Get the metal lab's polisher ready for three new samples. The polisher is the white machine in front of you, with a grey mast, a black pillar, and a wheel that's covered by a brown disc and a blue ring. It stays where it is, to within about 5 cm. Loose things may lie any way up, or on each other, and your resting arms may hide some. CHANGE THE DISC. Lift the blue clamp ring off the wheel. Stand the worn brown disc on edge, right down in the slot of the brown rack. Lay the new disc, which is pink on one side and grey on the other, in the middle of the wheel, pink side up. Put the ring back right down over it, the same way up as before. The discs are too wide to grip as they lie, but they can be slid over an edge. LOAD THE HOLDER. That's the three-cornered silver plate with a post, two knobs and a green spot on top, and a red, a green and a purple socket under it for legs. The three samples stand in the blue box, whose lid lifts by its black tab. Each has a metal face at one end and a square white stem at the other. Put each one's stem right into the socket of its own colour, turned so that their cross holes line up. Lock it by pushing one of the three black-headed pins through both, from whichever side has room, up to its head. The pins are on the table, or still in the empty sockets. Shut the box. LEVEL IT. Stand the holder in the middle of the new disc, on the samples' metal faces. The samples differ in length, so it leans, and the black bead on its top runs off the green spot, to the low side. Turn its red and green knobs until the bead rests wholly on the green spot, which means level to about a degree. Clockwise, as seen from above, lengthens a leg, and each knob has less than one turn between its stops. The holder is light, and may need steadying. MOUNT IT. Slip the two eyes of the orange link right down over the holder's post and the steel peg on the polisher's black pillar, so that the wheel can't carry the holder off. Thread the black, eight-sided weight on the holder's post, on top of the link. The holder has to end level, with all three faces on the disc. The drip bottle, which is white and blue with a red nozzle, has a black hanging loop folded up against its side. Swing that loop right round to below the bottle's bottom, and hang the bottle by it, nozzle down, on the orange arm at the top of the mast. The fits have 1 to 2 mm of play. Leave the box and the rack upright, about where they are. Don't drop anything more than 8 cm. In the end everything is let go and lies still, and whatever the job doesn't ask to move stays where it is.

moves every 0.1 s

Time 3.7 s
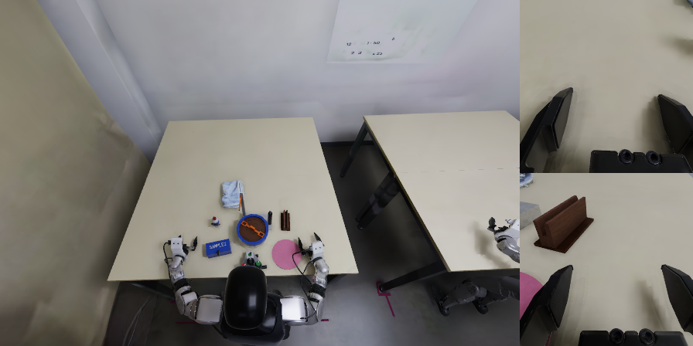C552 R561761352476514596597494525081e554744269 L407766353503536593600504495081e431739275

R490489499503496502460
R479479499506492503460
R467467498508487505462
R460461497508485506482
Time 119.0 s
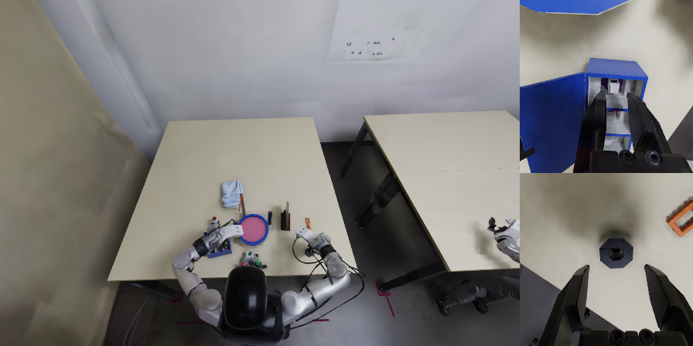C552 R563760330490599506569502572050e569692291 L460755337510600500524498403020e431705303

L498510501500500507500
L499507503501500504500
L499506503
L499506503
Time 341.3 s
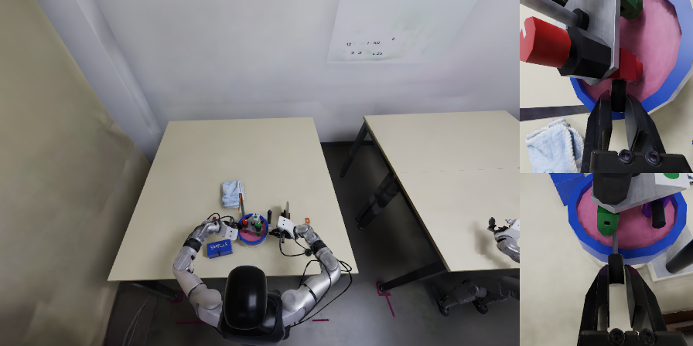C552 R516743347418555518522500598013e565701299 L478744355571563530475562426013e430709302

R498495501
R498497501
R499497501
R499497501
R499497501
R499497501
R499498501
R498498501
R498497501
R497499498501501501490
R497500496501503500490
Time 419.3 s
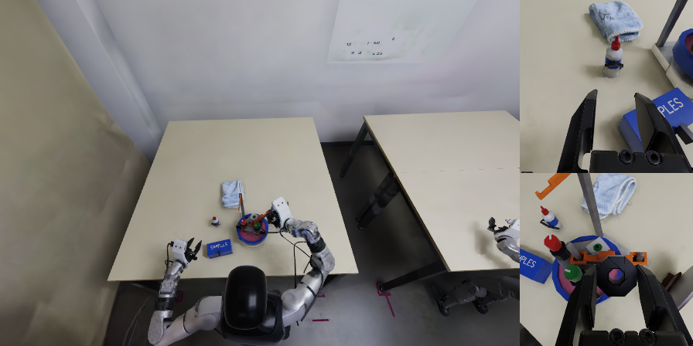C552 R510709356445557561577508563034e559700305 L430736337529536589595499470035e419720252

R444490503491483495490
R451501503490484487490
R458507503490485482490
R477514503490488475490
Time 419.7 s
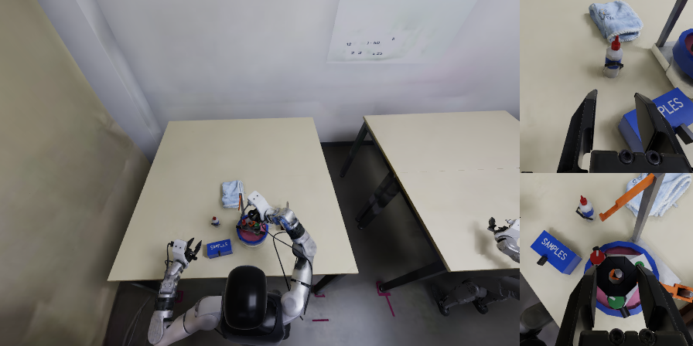C552 R491708355442572539562507578034e542689312 L430736337529536589595499470035e419720252

R494520504492491471490
R506523506496497479490
R508522507499500489490
R505510505
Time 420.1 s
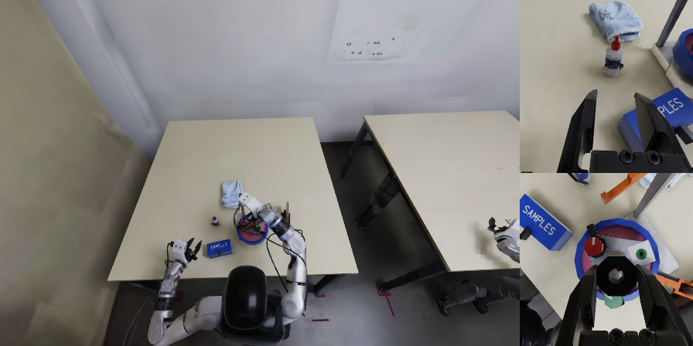C552 R492717355457585530559501581034e533684312 L430736337529536589595499470035e419720252

R500499503503499499490e502496498
R498493502504499500490e501492497
R497494500
R495494500
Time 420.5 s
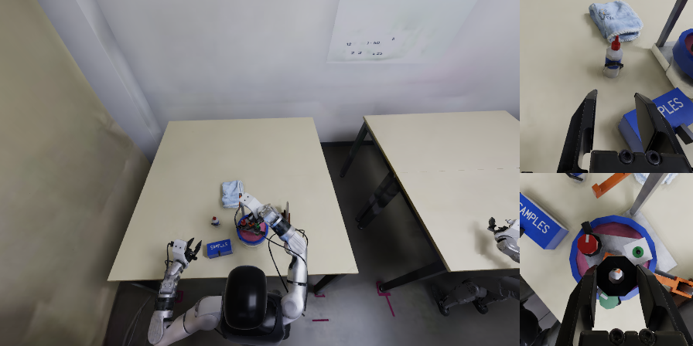C552 R492718356459586531559499581034e534683312 L430736337529536589595499470035e419720252

R496493501
R496492501
R496492500502498501490
R496492501503499501490
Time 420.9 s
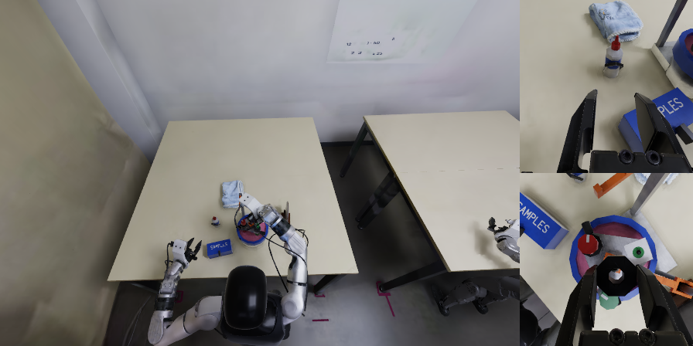C552 R492718356459586531559499581034e534683312 L430736337529536589595499470035e419720252

R496492501
R496492501503499501490
R496492500
R496492500
R496492500
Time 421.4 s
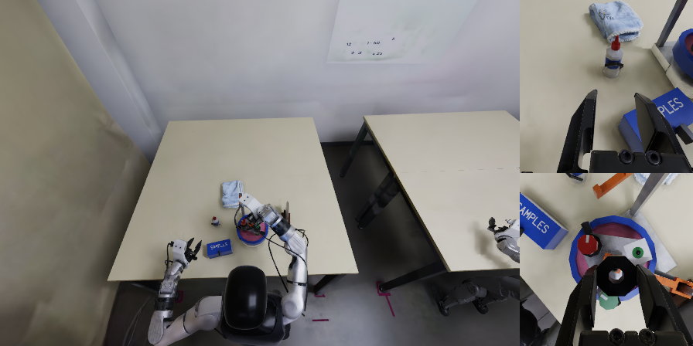C552 R492718356459586531559499581034e534683312 L430736337529536589595499470035e419720252

R496492501
R496492501
R497492501
R496492501
R496492501
R497492501
R496492501
R496492501
R496492501
R497492501
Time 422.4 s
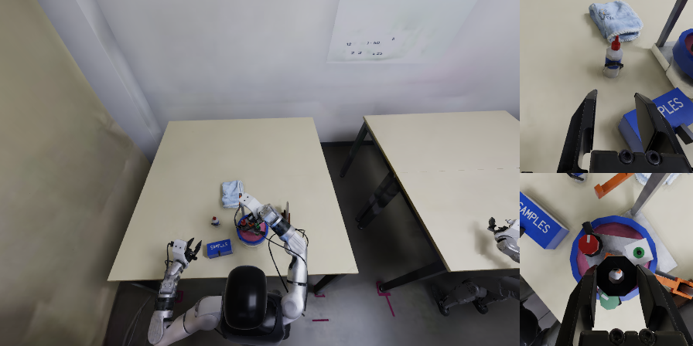C552 R492718356459586531558499581034e534683312 L430736337529536589595499470035e419720252

R497492501
R497495501
R498495501
R498495501
R498495500
R498495501
R498495500
R498495500
R498495500
R498495500
R498495500
R498496500
R498496500
R497498502502499502490
R496499503503498503490
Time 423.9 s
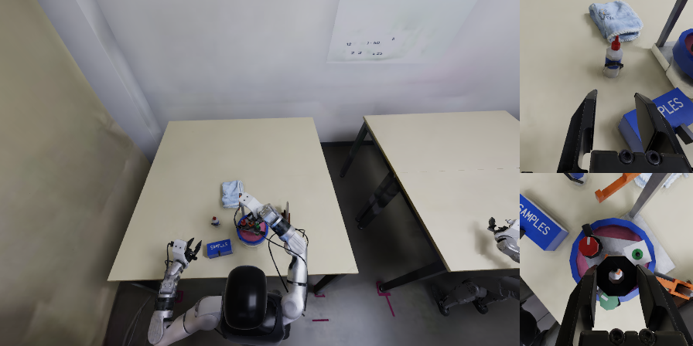C552 R492717356458585532558498581034e534683312 L430736337529536589595499470035e419720252

R496502502503498503490
R497503501502499502490
R497504500
R497504500
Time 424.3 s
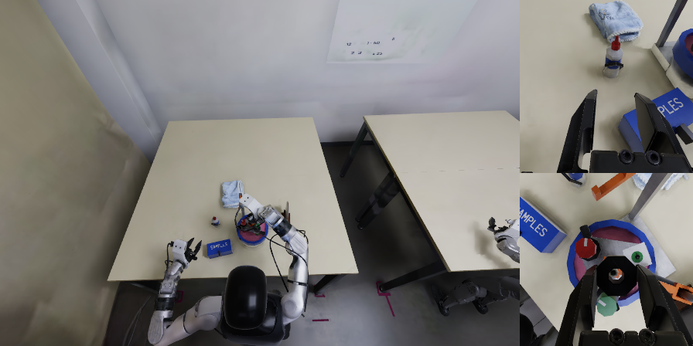C552 R492720357457584533558498581034e535685313 L430736337529536589595499470035e419720252

R497503500
R497502500
R498503501
R498505501
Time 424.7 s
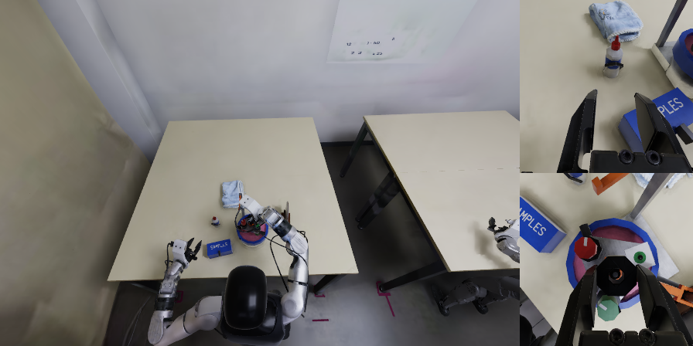C552 R492722357457584533558498582034e536687313 L430736337529536589595499470035e419720252

R498504501e504499499
R498503501e504498499
R498505500
R498507501
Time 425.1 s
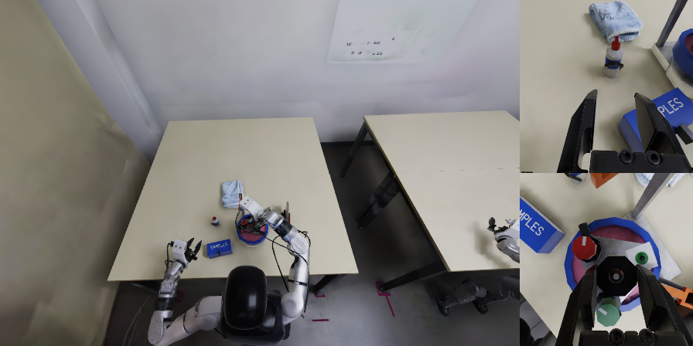C552 R491724357456584533558498582034e537687313 L430736337529536589595499470035e419720252

R499505501
R499505501
R498505501
R498506501
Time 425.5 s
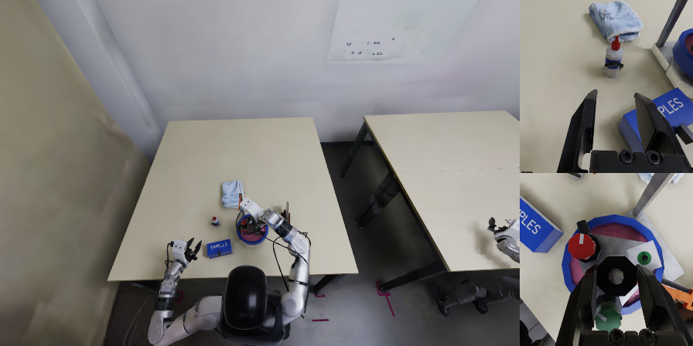C552 R492727357456584533557498582034e537689314 L430736337529536589595499470035e419720252

R498504501
R498504501
R498504501
R498505501
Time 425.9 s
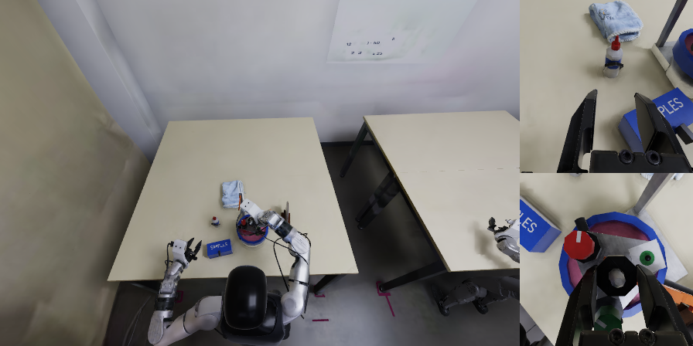C552 R492730357456584533557498582034e538691314 L430736337529536589595499470035e419720252

R498504501
R498504501
R499504501
R498505501
